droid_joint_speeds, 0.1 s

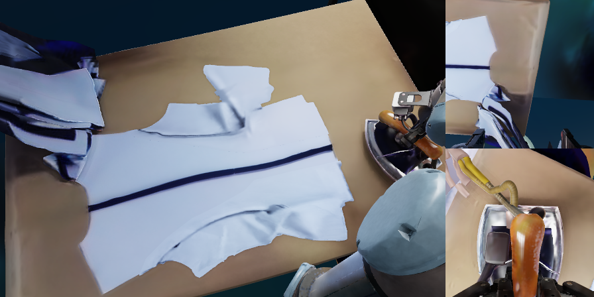R joints 38 -82 115 -122 -91 -74, 402 -605 104, -2 1 -100, -39 92 2, 26. L joints 73 -126 111 -103 -81 -16, 376 374 426, 49 1 -87, -4 100 -1, 88. Camera 155 -39 955, 38 -11 -92, -28 -96 0

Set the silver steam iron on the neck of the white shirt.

[0.00, 0.01, 0.00, -0.01, 0.00, 0.00, 1.00, 0.00, 0.00, 0.00, 0.00, 0.00, 0.00, 0.00]
